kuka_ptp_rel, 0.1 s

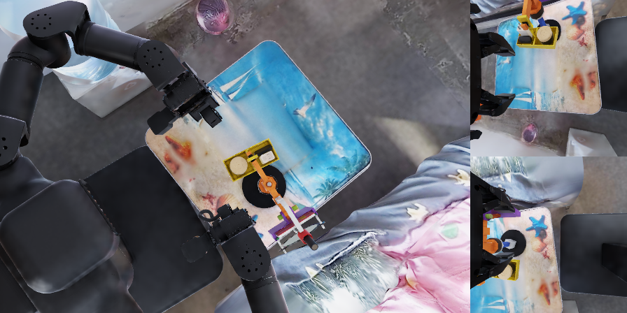R joints -69 -65 89 -134 21 -12 82, 284 -178 277, 2 0 -100, 14 99 0, 71. L joints -64 46 -77 -103 -33 -36 -73, 432 109 262, 18 -14 -97, 8 99 -13, 70. Camera 313 -153 1497, 7 9 -99, 78 -62 0

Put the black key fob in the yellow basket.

END
